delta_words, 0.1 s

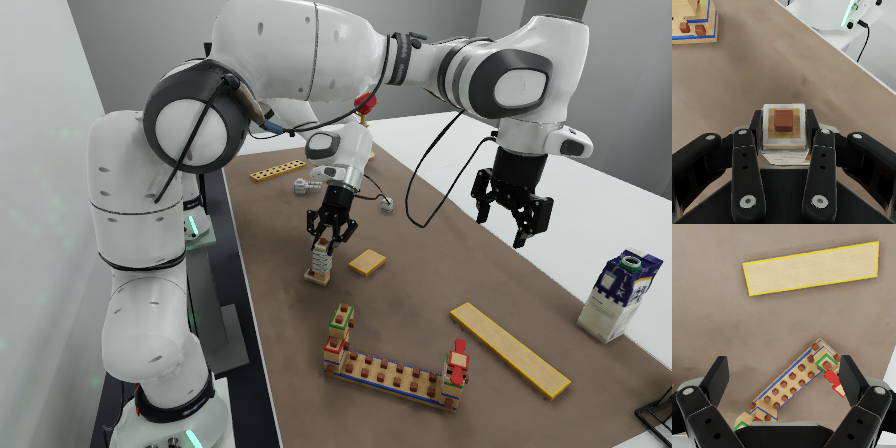R 298 369 554, -1 100 0, 39 0 -92, 87. L -36 537 741, -30 69 -66, -92 -2 40, 40. Camera 647, 0 53 85, 100 0 0

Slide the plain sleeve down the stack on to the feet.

R right 0 open 1 L left 1 down 17 tipaway 1 tipright 1 close 40
